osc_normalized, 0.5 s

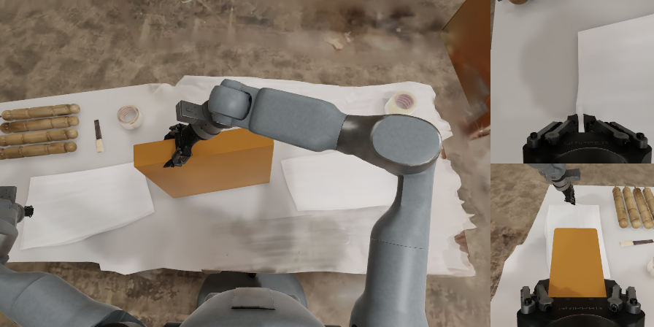R 440 250 354, -13 69 -71, 99 17 -1, 68. L 342 870 21, 23 43 -88, 10 -90 -41, 9. Camera 140 3 1124, 34 2 -94, 1 -100 -2

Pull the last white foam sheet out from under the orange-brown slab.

[0.001, -0.002, 0.002, 0.000, 0.000, 0.000, 0.46, -0.003, 0.005, 0.000, 0.000, 0.000, 0.000, 1.00]
